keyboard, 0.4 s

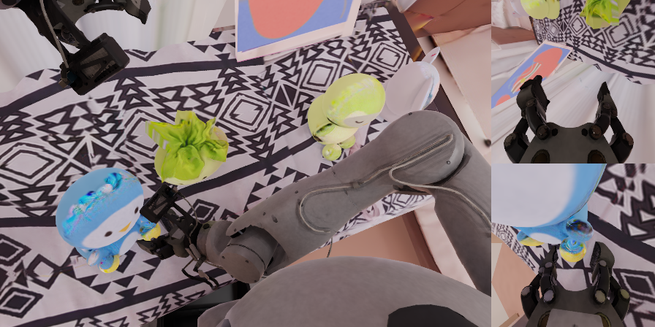R 15 817 47, -69 71 14, 55 39 74, 65. L -55 482 304, 60 77 21, -70 64 -33, 95. Camera 856, 25 94 24, 97 -26 0

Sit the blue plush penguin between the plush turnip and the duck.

R> a5 f5 w1 x1 L> z2
